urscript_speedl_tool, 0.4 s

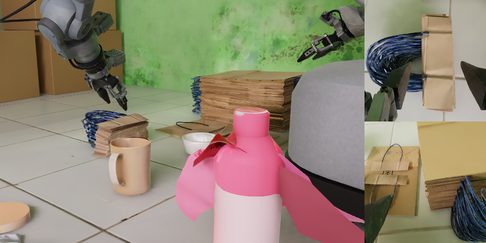R 370 91 1194, -58 60 55, 68 -2 74, 101. L -173 192 1020, 21 74 63, 82 22 -54, 59. Camera 325, 0 23 97, 100 0 0

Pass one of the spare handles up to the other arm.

speedl(in_tool([0.000, 0.000, 0.000, 0.00, 0.00, 0.00]), a=5) # right
rq_move(0) # right
speedl(in_tool([-0.030, 0.011, 0.080, -0.02, 0.00, 0.03]), a=5) # left
rq_move(105) # left
